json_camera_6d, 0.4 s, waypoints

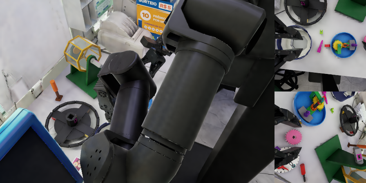R 5 -64 1118, -59 69 42, -41 -71 58, 65. L -69 112 836, 2 58 82, 94 27 -22, 28. Camera 847, 0 -64 -77
{"right": {"position": [0.005, -0.064, 1.118], "rotation": [-0.695, -0.167, -0.700, -0.412, -0.706, 0.577], "gripper": 0.065}, "left": {"position": [-0.069, 0.112, 0.836], "rotation": [0.348, -0.770, 0.535, 0.937, 0.272, -0.218], "gripper": 0.028}}

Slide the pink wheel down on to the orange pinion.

{"right": {"position": [0.003, -0.062, 1.119], "rotation": [-0.694, -0.171, -0.699, -0.413, -0.701, 0.582], "gripper": 0.040}, "left": {"position": [-0.069, 0.113, 0.835], "rotation": [0.349, -0.770, 0.535, 0.937, 0.272, -0.219], "gripper": 0.029}}
